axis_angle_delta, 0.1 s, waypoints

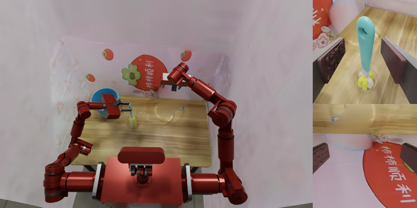R 563 -141 391, 37 9 -92, -1 100 10, 94. L 496 128 255, 34 -77 -54, -92 -39 -1, 45. Camera -159 -37 1264, 56 -1 -83, 1 -100 2

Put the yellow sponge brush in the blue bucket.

right position: 0.0 0.0 0.0; rotation: -0.33 0.94 -0.11 0.7; gripper: 9.4
left position: 0.2 -0.4 -0.6; rotation: -0.07 0.93 0.37 0.8; gripper: 4.2
